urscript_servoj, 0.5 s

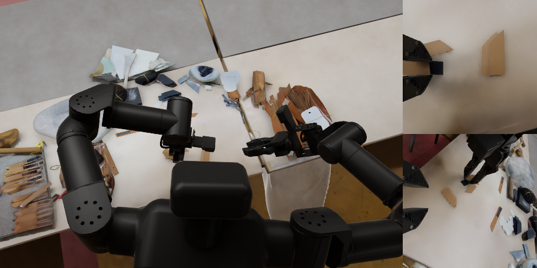R joints -45 -73 66 -114 -73 39 32, 345 -141 122, 0 76 -66, 76 -42 -49, 33. L joints -80 28 -106 -113 66 80 -3, 315 115 25, -2 7 -100, -100 -3 2, 22. Camera -45 8 1295, 34 2 -94, 10 -99 2
servoj([-0.7879, -1.2745, 1.1483, -1.9952, -1.2737, 0.6721, 0.5511]) # right
rq_move(178) # right
servoj([-1.3982, 0.4938, -1.8425, -1.9661, 1.1565, 1.3962, -0.0519]) # left
rq_move(204) # left

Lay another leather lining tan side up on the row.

rq_move(175) # right
servoj([-1.7390, 0.3107, -2.1906, -2.0969, 0.8161, 1.0568, -0.4536]) # left
rq_move(228) # left
